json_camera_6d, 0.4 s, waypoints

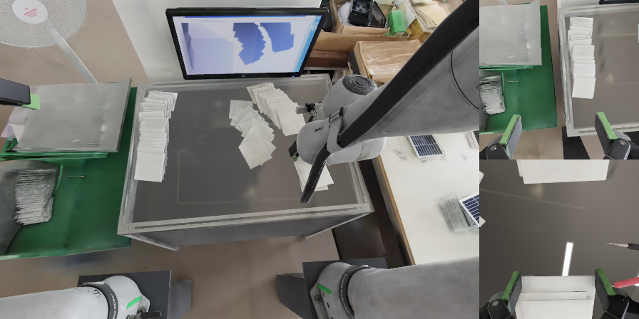R 229 -15 776, -5 41 91, 97 -21 15, 89. L -389 -95 384, -5 -4 100, 100 -3 5, 91. Camera 718, 3 -43 -90
{"right": {"position": [0.229, -0.015, 0.776], "rotation": [-0.253, -0.887, 0.387, 0.966, -0.212, 0.146], "gripper": 0.089}, "left": {"position": [-0.389, -0.095, 0.384], "rotation": [-0.023, -0.999, -0.043, 0.998, -0.025, 0.049], "gripper": 0.091}}

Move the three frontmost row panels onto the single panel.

{"right": {"position": [0.231, 0.008, 0.781], "rotation": [-0.252, -0.893, 0.372, 0.967, -0.213, 0.143], "gripper": 0.079}, "left": {"position": [-0.389, -0.095, 0.384], "rotation": [-0.023, -0.999, -0.043, 0.998, -0.025, 0.049], "gripper": 0.091}}
